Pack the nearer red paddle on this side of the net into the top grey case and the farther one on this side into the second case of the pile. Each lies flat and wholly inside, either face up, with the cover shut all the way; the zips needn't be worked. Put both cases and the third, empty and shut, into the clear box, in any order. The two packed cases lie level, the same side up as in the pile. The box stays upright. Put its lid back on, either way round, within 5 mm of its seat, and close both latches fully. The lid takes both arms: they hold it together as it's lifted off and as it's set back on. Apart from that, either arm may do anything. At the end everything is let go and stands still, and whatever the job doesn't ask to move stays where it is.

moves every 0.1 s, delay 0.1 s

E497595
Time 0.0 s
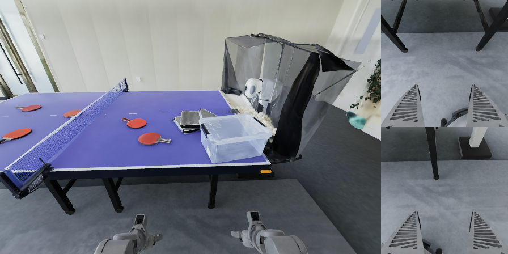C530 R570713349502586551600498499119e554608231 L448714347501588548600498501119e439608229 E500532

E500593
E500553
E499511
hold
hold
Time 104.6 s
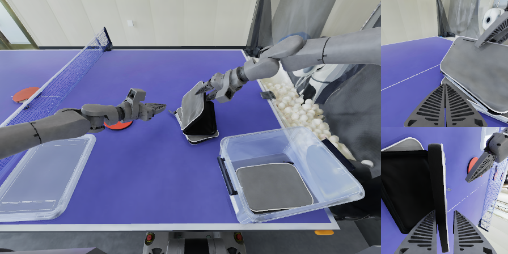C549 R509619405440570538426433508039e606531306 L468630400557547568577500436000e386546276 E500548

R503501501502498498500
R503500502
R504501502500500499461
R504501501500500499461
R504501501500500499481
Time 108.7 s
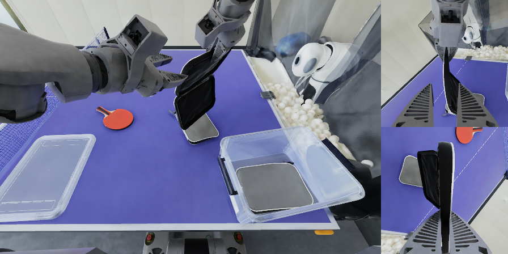C549 R518562388490581558437450559015e603496303 L491555355543542580564548440058e379534261 E500548

hold
L503501504
L505503508
L509503518501500500491
L513506524501500500491
L515502526502499499488
L514503525502499499494
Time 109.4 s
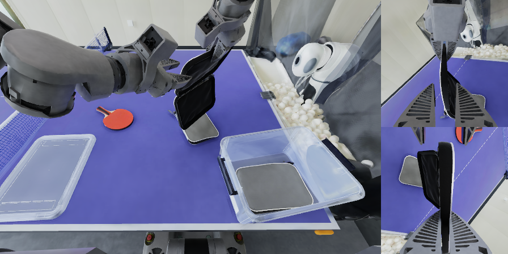C549 R518562388490581558437450559015e603496303 L495560362543543579564547439047e382535269 E500548

L511501518501500500495e507498518
L507502511e503490509
L500494509
L499496504
L499499501500500500460
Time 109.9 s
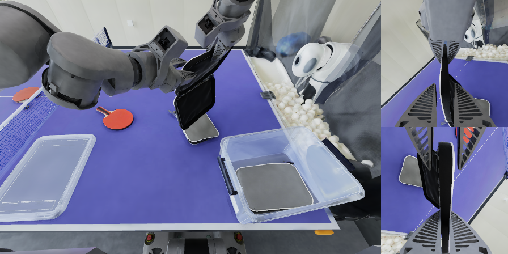C549 R518562389490581558437450559015e603496303 L499562368543542580564548440041e385536278 E500548

L499499501500500500460
L498499502501499500481
L498499502501499500486
L498499501501499500486
L499499501500500500487
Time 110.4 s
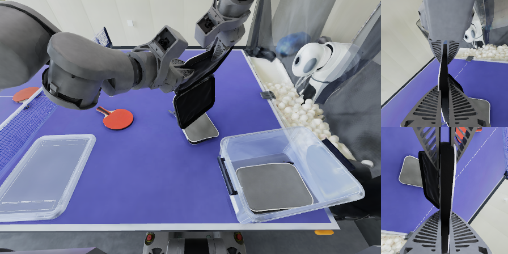C549 R518562388490581558437450559015e603496303 L500562368543542580564548440014e385536278 E500548

hold
hold
hold
hold
R501501499500500500514
R501501499500500500510
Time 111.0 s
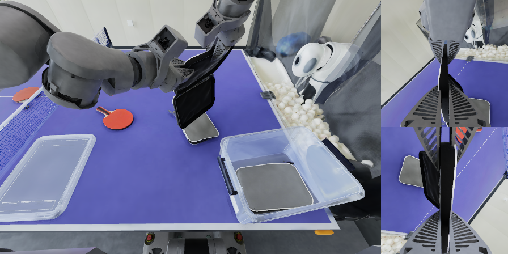C549 R518562389490581558437450560015e603496303 L499562368543542580564548440014e385536278 E500548

R500500499500500500509
hold
hold
hold
R500500500500500500525
R500500500500500500525
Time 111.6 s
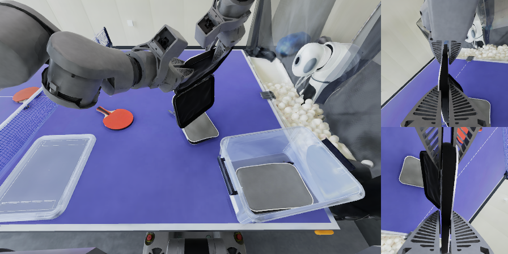C549 R518562388490581558437450559035e603496303 L499562368543542580564548440014e385536278 E500548

R500500500500500500514
hold
hold
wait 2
R502483487
R504466475
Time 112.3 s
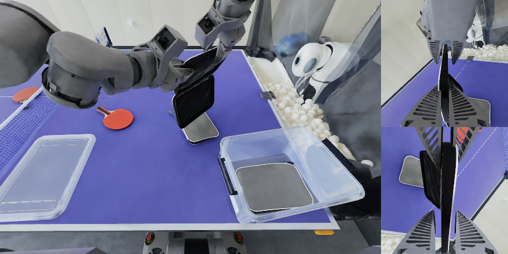C549 R518561387490581557437450560048e603495302 L499562368543542580564548440014e385536278 E500548

R504452484501500502500
R504450497 Le498491497
R502449520500500504494e495479492 L508490492500503500490e498485499
R500448538499500505494e487481499 L516476485500506499490
R500445547501501505488 L526466475498510498490
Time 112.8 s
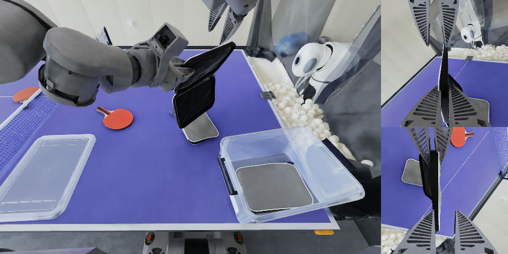C549 R520541388487582556439449561044e604488298 L501560367545543578562548438014e385532278 E500548

R500450545500502505492 L531461470498512499490
R505465533500503507477 L533457470498512499490
R511479522501504509482 L534456470498513498490e507468513
R512488512501503508493e510496490 L535456469497513498490e507467511
R510491506501501506500e511494488 L536456468496513497490
